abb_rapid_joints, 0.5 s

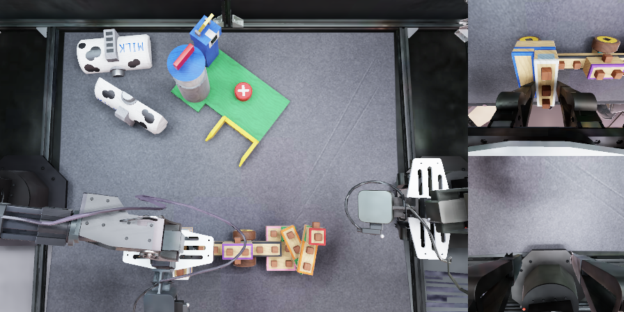R joints 6 -40 39 -2 87 6, -9 -308 194, 1 0 -100, 100 0 1, 53. L joints -8 6 13 -16 68 88, -105 95 125, -27 -3 -96, 1 -100 3, 31. Camera 2 -9 844, 12 0 -99, 0 -100 0
T_ROB_R: MoveAbsJ [6.0,-39.7,39.4,-1.6,87.1,6.0], vmax, fine, tool0;
T_ROB_R: g_MoveTo 52.9;
T_ROB_L: MoveAbsJ [-8.3,6.2,12.7,-15.8,68.3,87.9], vmax, fine, tool0;
T_ROB_L: g_MoveTo 31.3;

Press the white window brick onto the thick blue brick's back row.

T_ROB_R: g_MoveTo 53.6;
T_ROB_L: MoveAbsJ [-8.4,6.7,16.7,-16.8,63.8,89.6], vmax, fine, tool0;
T_ROB_L: g_MoveTo 0.0;
